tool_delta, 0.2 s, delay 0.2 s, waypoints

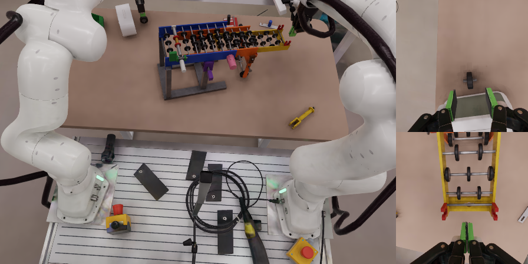R 361 833 767, -11 99 -2, -20 0 98, 0. L -230 935 979, 0 100 0, 19 0 -98, 46. Camera 1010, 1 92 40, 100 -1 0

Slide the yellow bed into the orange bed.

R506500545500499499500 L500501500500500500499
